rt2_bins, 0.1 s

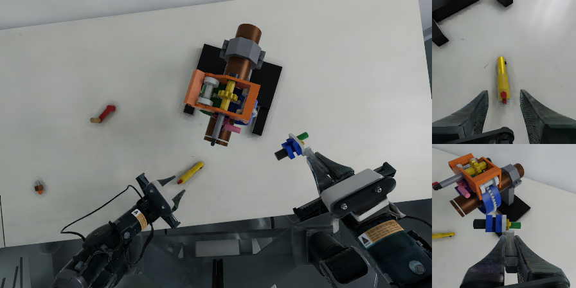R 263 -196 290, 69 27 -67, 43 -90 8, 12. L 196 110 67, 39 -53 -75, -84 -55 -5, 45. Camera 296 -17 696, 2 1 -100, -5 -100 -1

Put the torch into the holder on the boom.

0 129 128 127 131 130 126 255 127 129 126 128 131 131 138
